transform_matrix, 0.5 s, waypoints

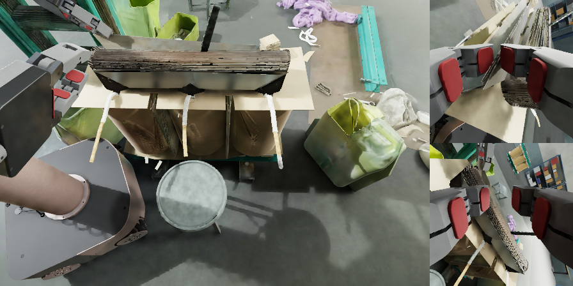R 385 -17 827, 41 84 -35, 57 6 82, 40. L 446 330 635, 66 -55 -52, 4 -66 75, 11. Camera 502 -482 1174, 16 42 -89, 90 -42 -3
right matrix: -0.711 0.573 0.408 0.385 0.535 0.064 0.842 -0.017 0.457 0.817 -0.352 0.827; gripper: 0.040
left matrix: 0.754 0.040 0.656 0.446 0.512 -0.662 -0.548 0.330 0.412 0.748 -0.520 0.635; gripper: 0.011

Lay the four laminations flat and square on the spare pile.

right matrix: -0.709 0.573 0.411 0.385 0.542 0.069 0.838 -0.017 0.451 0.817 -0.360 0.824; gripper: 0.041
left matrix: 0.783 0.092 0.615 0.452 0.514 -0.653 -0.557 0.338 0.351 0.752 -0.558 0.648; gripper: 0.010
